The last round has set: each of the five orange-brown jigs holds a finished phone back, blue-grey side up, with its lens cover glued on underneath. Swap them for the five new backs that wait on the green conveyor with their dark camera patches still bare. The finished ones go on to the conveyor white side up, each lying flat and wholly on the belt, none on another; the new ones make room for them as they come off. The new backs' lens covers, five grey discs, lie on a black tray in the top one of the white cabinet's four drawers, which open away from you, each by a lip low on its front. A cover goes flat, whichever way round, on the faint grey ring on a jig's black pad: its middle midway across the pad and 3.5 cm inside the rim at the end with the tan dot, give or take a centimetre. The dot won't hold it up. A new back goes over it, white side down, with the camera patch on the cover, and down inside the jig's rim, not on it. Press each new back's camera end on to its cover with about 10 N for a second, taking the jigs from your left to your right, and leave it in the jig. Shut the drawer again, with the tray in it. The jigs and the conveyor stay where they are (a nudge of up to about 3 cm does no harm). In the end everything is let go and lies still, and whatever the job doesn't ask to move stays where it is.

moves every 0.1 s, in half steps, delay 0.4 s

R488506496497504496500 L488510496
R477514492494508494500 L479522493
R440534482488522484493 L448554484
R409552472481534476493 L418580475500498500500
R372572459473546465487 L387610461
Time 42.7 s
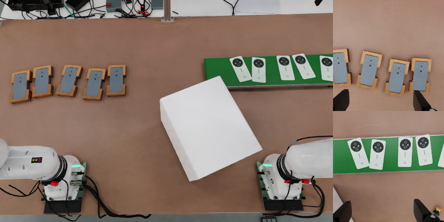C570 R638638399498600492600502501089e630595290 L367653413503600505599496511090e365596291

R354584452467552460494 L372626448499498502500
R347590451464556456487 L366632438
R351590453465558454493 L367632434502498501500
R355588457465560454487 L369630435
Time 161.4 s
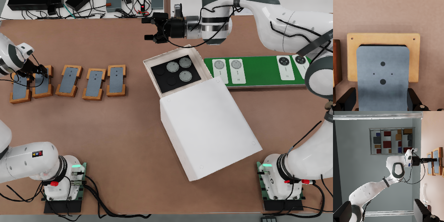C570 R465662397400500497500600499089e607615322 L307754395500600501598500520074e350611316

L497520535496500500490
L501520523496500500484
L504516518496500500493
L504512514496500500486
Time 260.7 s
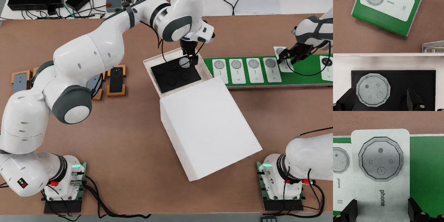C570 R652733401487599499599513505074e637601305 L519701385507600498538495408074e418633314

R522538489500506496490 L473500522508496511500
R512516490501506498490 L473500522508496511500
R511502492501506498490 L473502522508496511500
R511494492501506498490 L473502522506496510500
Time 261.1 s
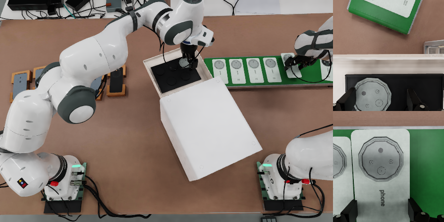C570 R667746400498600500600502505073e640605312 L519706385506600496538494408074e419636315

R511492492501506498490 L475502516504496509500
R509494491501506498490 L484502509503496506500
R509494491501506498490 L493502505
R509496491 L499506502
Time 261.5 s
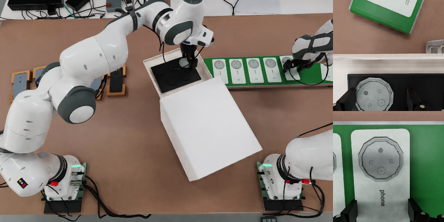C570 R667750400499600499600501505073e641607315 L518706386504600498538496408074e419636315

R507498490 L501508498
R502502492 L500508500
R498504492 L500510500
R498506492 L502508501
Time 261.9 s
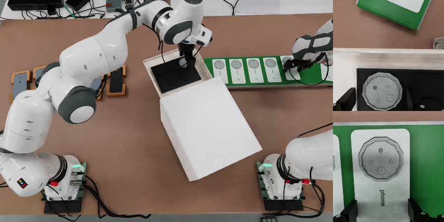C570 R668750400499600500600501504073e641607315 L515707388501600500540499408074e419636315

R498508492 L502508501
R498508492 L502506501
R498506492 L502504501
R498506492
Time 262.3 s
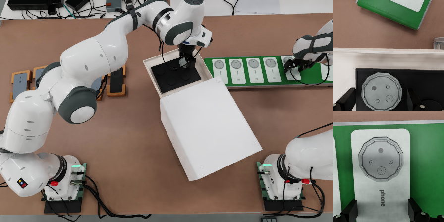C570 R669750400500600500600500503073e641607315 L515707388501600500540500408074e419636315

R498506492
R498504495
R497502496
hold
hold
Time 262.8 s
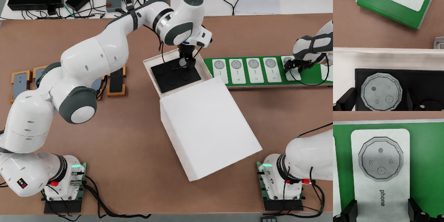C570 R669750399500600500600500503073e641607315 L515708388500600500540499408074e420636315

hold
hold
hold
hold
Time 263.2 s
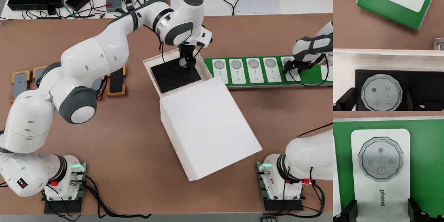C570 R668751399500600500600500502073e641607315 L515708388501600500540500408074e420636315

hold
hold
hold
R500498500500500500514 L498498499498500499470
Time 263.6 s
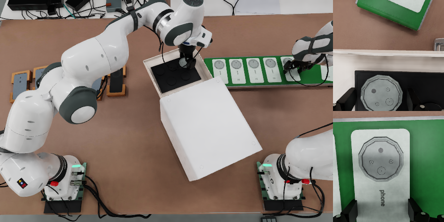C570 R668751399500600500600500502074e641607315 L515708388501600500540500408074e420636315

R500498500500500500511 L498498499498500499470
R500498500500500500511 L498496499498500499473
L498504495497500501490
R501492498 L501504494497500501492
R503486499 L501504494497500501492
R513476500 L501496494497500501492
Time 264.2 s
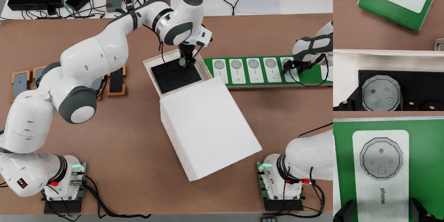C570 R668751399500600500600500502084e641607315 L515708389501600501540500408054e419636315

R527466501500502500500 L501486494
R556460500500506500500 L501460494499500497490
R578460498499508502500 L500432496503500495490e491476491
R607468498496510503500 L495404502504498493490
R627480499498510504500 L486384504505496491490
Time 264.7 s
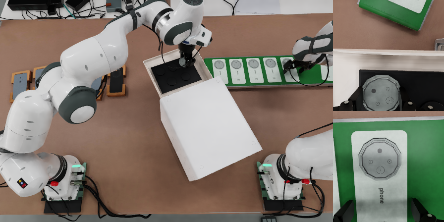C570 R669750399500600500600500502084e641607314 L515708389501600500540500408053e419636315

R640490502498510504500 L457390518503488495490
R641502507497510505500 L431404531500480496490
R638512512496510507500 L392432554496468498490
R636518518498510508500 L361454569496458500490
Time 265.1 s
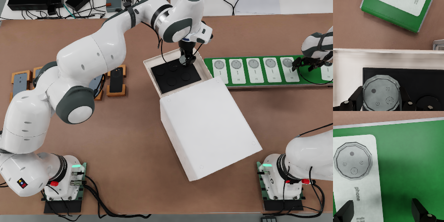C570 R679746399502600501600498497084e643606313 L515703389502600502540501408053e419634314

R619526523500510509505 L340476576495452502490
R604532521500508509505 L331490571493448501490
R575540521500504509505 L337512556496446500490
R551546520500502509500 L344530542496446498490
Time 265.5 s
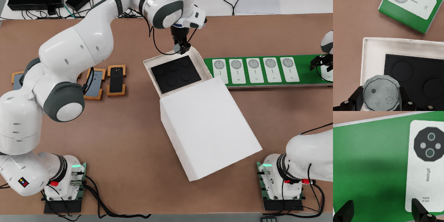C570 R703742397504600500599496488084e650609314 L505688396504600504549502413053e412626314

R524542519500498509500 L354560520499446497490
R509536516502496510500 L359580502499446497490
R501524514502496510500 L363604484501446498490
R500516513502496510500 L366618472502446496490
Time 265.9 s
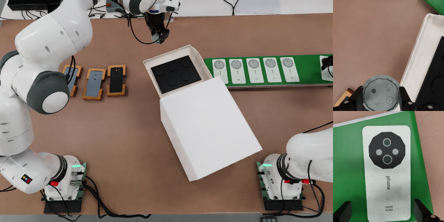C570 R720745398504600500598496482089e656614318 L480688409501600502570501429053e402619315

R498510512502496508500 L369624465503444495490
R499510511502496508500 L370626463503444495490
R497510510502496508500 L369624465505444496490
R497512510502496508500 L371622470505446496490
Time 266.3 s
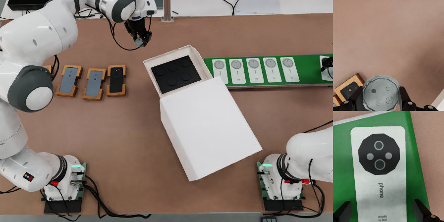C570 R722749399504600499598496481089e658618321 L458703412499600502587502450053e394613313

R500512509501496507500 L382618476505448496490
R502512505501498507500 L393612480506452494490
R500512504 L418600488506460494490
R498510504 L440592498505468496490
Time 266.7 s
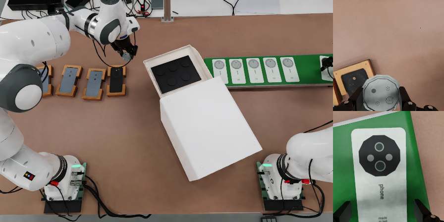C570 R722750399503600500598497481089e658618321 L437726408498600502597502476053e389609310

R497508501 L468568508504480497490
R495504502 L491548518504488497490
R496502500 L504522522504494497490
L509504525505496496490
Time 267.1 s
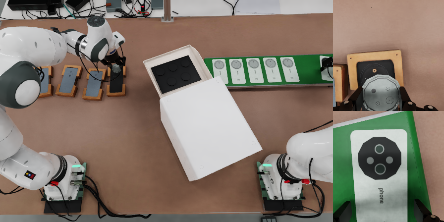C570 R722751400500600500598500482089e660620322 L420745403499600503600501499053e386609312

L509494525505496496490
L509492525505496496490
L509492525504496497490
L507492524
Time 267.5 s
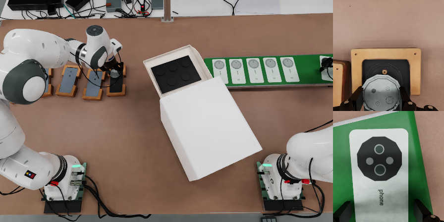C570 R722753400500600500598500482089e660621322 L416754401498600503600502504053e387612315

L507496522
L506500519
L503506511
L502512508
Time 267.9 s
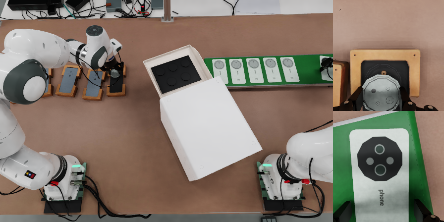C570 R722753400499600500598501482089e660621322 L417754402499600503600501505053e387612315

L503514506
L503512506
L503510506
L503506506
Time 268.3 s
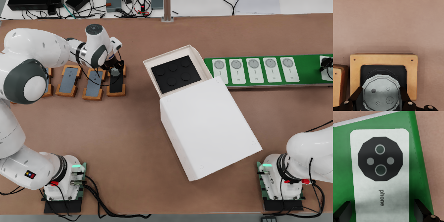C570 R722753400499600500598501482089e660621322 L417753403500600504600500506053e387612315

L503504506
L503502506
L503502506
L502504505
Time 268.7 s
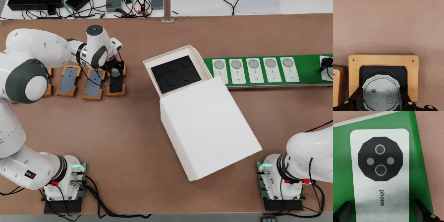C570 R722753400499600500598501482089e660621322 L417754403500600504600500506053e387613316

L501504503
hold
hold
hold
hold
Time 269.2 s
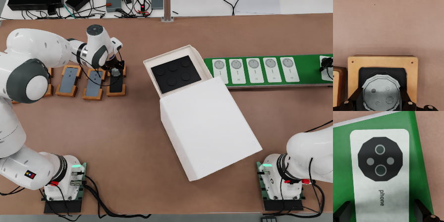C570 R722753400499600500598501482089e660621322 L417755404500600504600500506053e388613316

hold
hold
hold
hold
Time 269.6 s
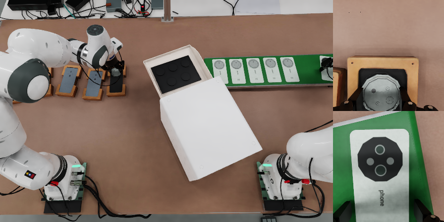C570 R722753400499600500598501482089e660621322 L417755404500600504600500506053e388613317

hold
hold
hold
hold
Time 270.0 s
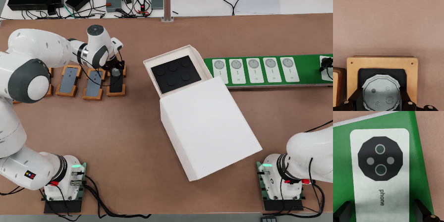C570 R722753400499600500598501482089e660620322 L417755404500600504600500506053e388613316

hold
R501502503500500500495 L501498498500500500514
R501502503500500500495 L500498500500500500514
R501502503500500500491 L500498500500500500514
R501504503 L500498500
R501504503500500500494 L501494498
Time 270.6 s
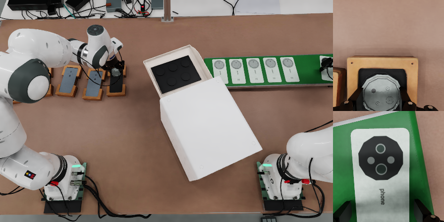C570 R722752400499600500598501482089e660620322 L417755404500600504600500506053e388613316

R501506503 L500492500
R503506504500500500495 L501486498
R503506504 L501480498
R503506504499500497487 L504466497500500496500
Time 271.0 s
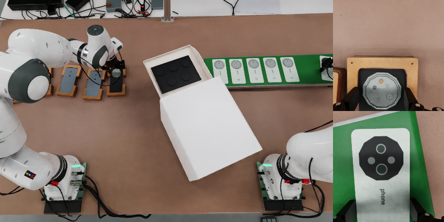C570 R721752400499600500598501482080e660620322 L417755404500600504600500506067e388613316

R501506503498500499490 L506454497499500493500
R501502503498500499490 L510438494500502487500
R501498503498500499492 L515428490499504481500
R495480502500500500492 L521418486499506472500
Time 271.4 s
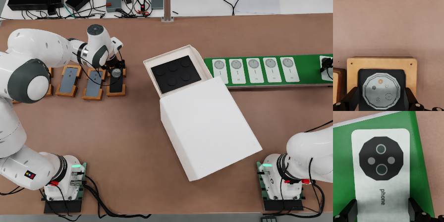C570 R721752400499600500598501482075e660620322 L418754405500600505600500506067e388613316

R487462502499500502492 L523412483497506467500
R458442503499498506490 L525404482498508461505
R428422500500498513490 L530398482498508456505
R384412497500498521490 L537394481499508450507
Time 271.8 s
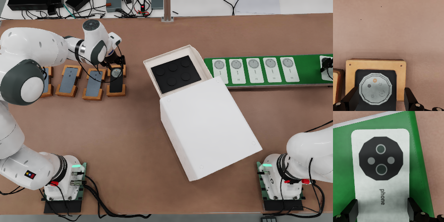C570 R722752400499600500598501482073e660620322 L421747407507600506599493508067e386610313

R350410493499498527490 L539392482500508448500
R324414486500496530490 L541394483502508449500
R313418482499496531490 L542394484502508449500
R309422480501496532490 L544394485503508447500
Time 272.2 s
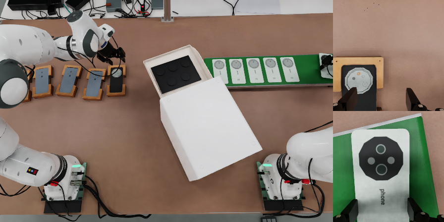C570 R716747402496600501598504483073e658617320 L427733407528596506596471507072e380605308

R312422479500496534490 L545392488503508447500
R316424479500496534490 L545392492503508447506
R318424480499496531490 L546390495503508447506
R319424483499496531490 L547390498504506446508
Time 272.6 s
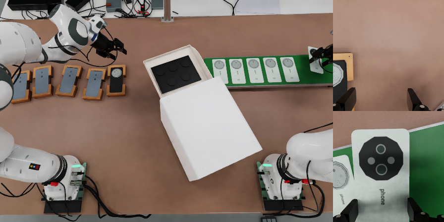C570 R691735404480598502597520485073e652609314 L434717407554584506584446506074e375602303

R319424483499496531490 L547390500506506446500
R319424483501496532490 L547390500506506446500
R321424484501498532490 L547390500506506446500
R321426482499498531490 L545390501506504446500
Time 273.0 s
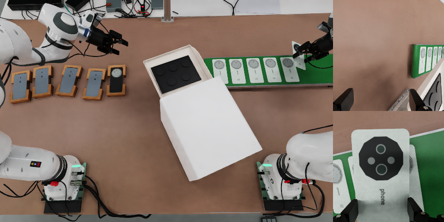C570 R662725404462593503592538487073e645603307 L442702406576565505565424505080e372600300

R323426483499498531490 L544392503506504446500
R322426485499498531490 L544402503506504451506
R324426486499498531490 L546412504506504455506
R324426486499498531490 L546428506504504462506
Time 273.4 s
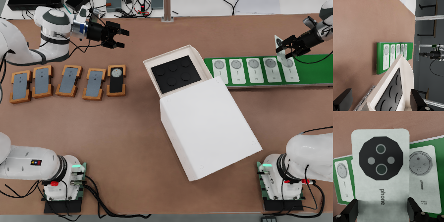C570 R633715405446584503584554490073e639600302 L450686406591541504541409504083e370599300

R325426484499498531490 L548440507504504466500
R323428483497498530490 L546454511503504472500
R324428481497498530490 L544464510503502477500
R324430481497496532490 L539478512504502484500
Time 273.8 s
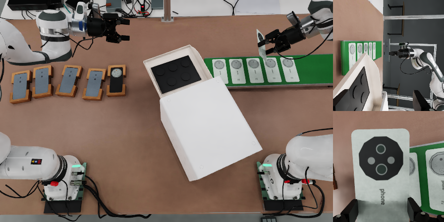C570 R605705405432573503573568493073e634598299 L457670405598517504517401502089e370600300

R324430481498498533490 L534488509506502489500
R326432482499498531490 L525494509504502493500
R326434487501496532490 L519496508
R325438489502496530490 L513498509
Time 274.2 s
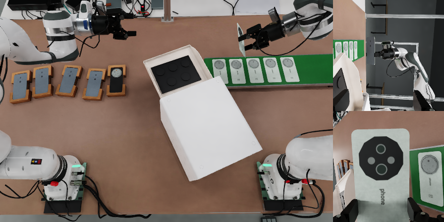C570 R576695404420560503560580495073e630597298 L464663405600504504504400502089e371600302

R322440494502496530490 L510498507
R319442499501498532490 L507500508
R316446505501496532490 L508500506
R315448508502496535490 L508500506
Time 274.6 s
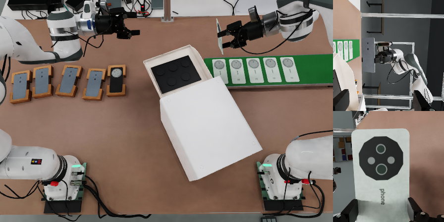C570 R548685401410545501544589496073e626597298 L467662405600501503501400502089e371601303

R313448512502496535490 L508500506
R313450516502496535490 L507500508
R313450516500496534490 L503502506
R321454518501496532490 L501500507
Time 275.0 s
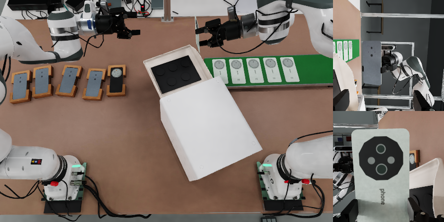C570 R521676397404530500529596498073e621598300 L468662406600501503500400502089e371601304

R329458520500498530490 L498500504
R353468522499500522490
R372478523500500518490
R410486525498500512490 L501500498
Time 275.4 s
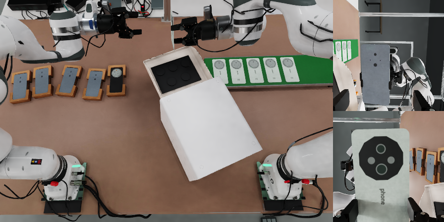C570 R494668395401513498513599500073e616603308 L469662406600500502500400501089e371602305

R439490526500502509490 L504500497
R464492526499502506490 L505500498
R479494523 L505500498
R483494518 L507500499
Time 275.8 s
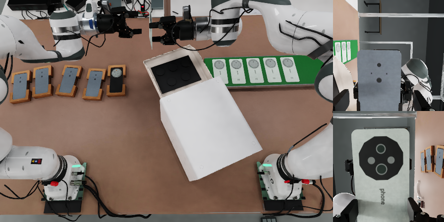C570 R473663394400503497503600500073e610610316 L469662407600499503499400501089e371602305

R485496515 L506500501
R484496512 L504500500
R484498512 L504500500
R484498509
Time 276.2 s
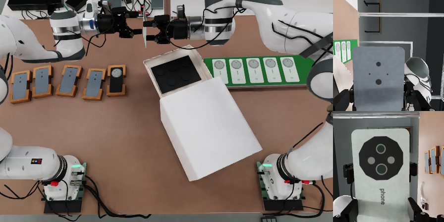C570 R468663396400501497501600500073e607613319 L469662406600499502499400501089e371602305

R485500508
R488500505
R489500503
R492498502
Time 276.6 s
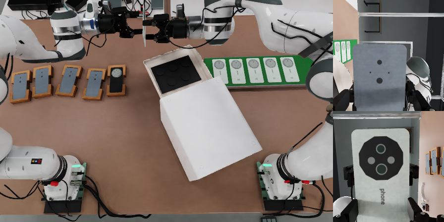C570 R467662397400501497501600500073e607614320 L470662406600499502499400501089e371602305

R493498501
R496498500
hold
hold
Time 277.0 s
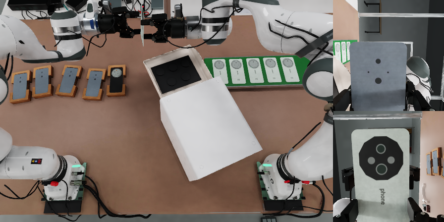C570 R465663397400500497500600500073e606615321 L470662407600499503499400501089e371602305

hold
hold
hold
hold
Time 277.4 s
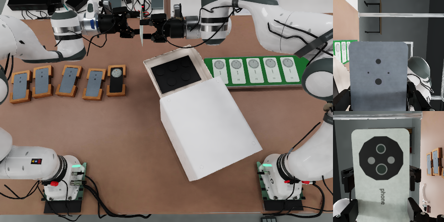C570 R465663397400500497500600500073e606615321 L470662406600499503499400501089e371602305

L497500501500500500476
L497500501500500500476
L499500502500500500478
R499502497 L502498496500502500492
R499502497 L502498496500502500492
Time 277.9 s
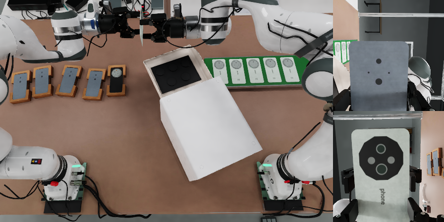C570 R465662397400500497500600500073e606615321 L471662406600499503499400501089e372602305

R499502497 L502498496500502500492
R499502497498500499516 L502498496
R502502496498500499516 L502498496
R502502496498500499516 L493502496501500503490
R501502498500500500506 L481506497
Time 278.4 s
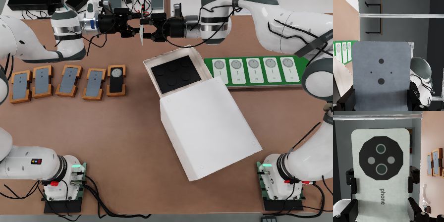C570 R465662398400500498500600500073e606615321 L470662407600500503500400501073e372602305

L454534494500500518490
R504502500 L431558489499500531490
R510506503504498493500 L409600479497500553490
R513510505505498487500 L396630470495498570490
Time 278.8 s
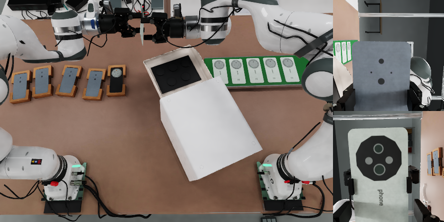C570 R464662397400500497500600499089e606615321 L471662407600500503500400500073e372602305

R527522512510494469486 L394654462494496583490
R541530522513492455486 L394666457494496592490
R557536530517490439473 L397670455495496595490
R565538535521488427486 L397672455495496595490
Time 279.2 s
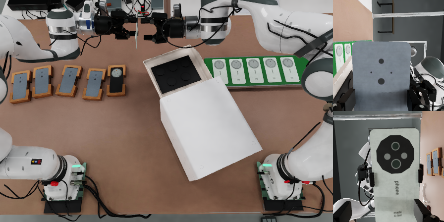C570 R465663397400501497501600499089e605615321 L462671407599515502515401500073e371602304

R572540536524488420472 L396672456495496595490
R573542537525488418485 L393674459496496593490
R574546535525486418471 L392674461496496593490
R575550533523484419485 L393676466497496591490
